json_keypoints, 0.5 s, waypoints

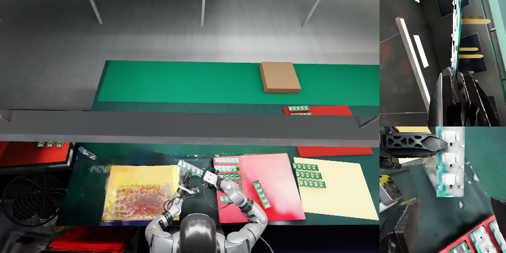R 314 -44 162, 47 60 -65, 88 -40 26, 70. L 343 41 134, 89 -38 24, 36 29 -89, 3. Camera 57 43 1172, 48 1 -88, 3 -100 1
{"right": {"points": [258.0, -116.5, 239.1, 274.7, -26.0, 150.1, 353.4, -62.0, 173.4]}, "left": {"points": [235.3, 87.1, 105.2, 346.7, 44.7, 123.4, 338.3, 37.8, 144.0]}}

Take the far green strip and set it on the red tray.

{"right": {"points": [256.8, -115.7, 237.7, 272.3, -25.1, 148.3, 351.9, -61.1, 171.3]}, "left": {"points": [233.6, 81.1, 106.7, 343.6, 36.9, 127.7, 336.1, 31.1, 145.3]}}
